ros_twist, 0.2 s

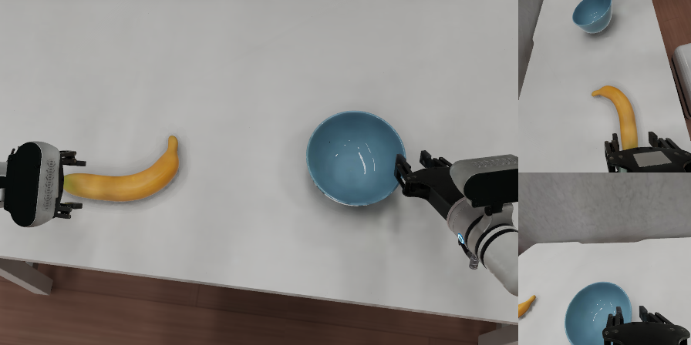R 453 -176 115, 67 39 -63, 33 -92 -21, 32. L 364 304 96, 33 -33 -89, -94 -3 -34, 54. Camera 95 0 1091, 31 4 -95, 13 -99 0

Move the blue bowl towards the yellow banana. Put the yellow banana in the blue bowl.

right_twist: {linear: {x: 0.024, y: 0.000, z: -0.024}, angular: {x: 0.00, y: 0.00, z: 0.00}}
right_gripper: {position: 0.032}
left_twist: {linear: {x: 0.010, y: -0.011, z: -0.027}, angular: {x: 0.00, y: 0.00, z: 0.00}}
left_gripper: {position: 0.054}
